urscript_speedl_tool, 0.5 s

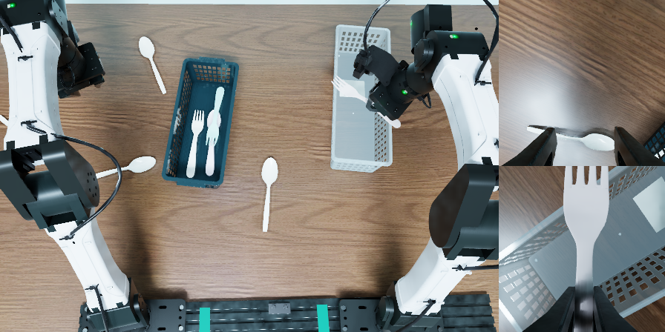R 248 756 393, -27 95 15, 65 7 75, 12. L -323 737 420, -5 99 10, 90 0 43, 39. Camera 909, 0 95 33, 100 0 0

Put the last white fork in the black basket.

speedl(in_tool([0.150, -0.235, 0.071, -0.13, 0.06, 0.71]), a=5) # right
rq_move(255) # right
speedl(in_tool([0.077, -0.180, 0.042, 0.05, 0.14, -0.46]), a=5) # left
rq_move(147) # left
